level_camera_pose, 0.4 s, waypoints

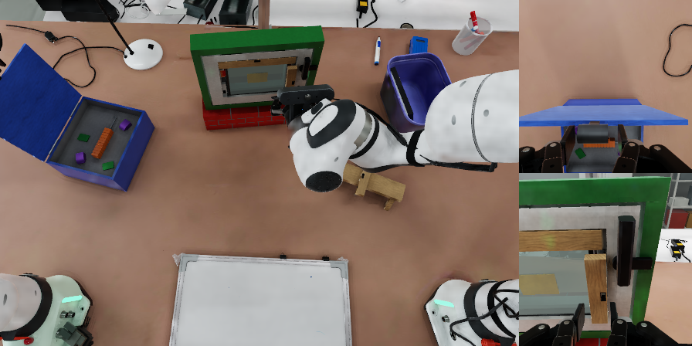R 94 720 532, -9 40 91, 100 0 10, 32. L -605 598 494, 0 100 -1, 26 1 97, 50. Camera 927, 1 93 38, 100 -1 0
R523680383491540591600500510032 L349650374500600499526501597050

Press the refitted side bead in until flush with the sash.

R523681383492541591600500509033 L349650373500600500526500597050
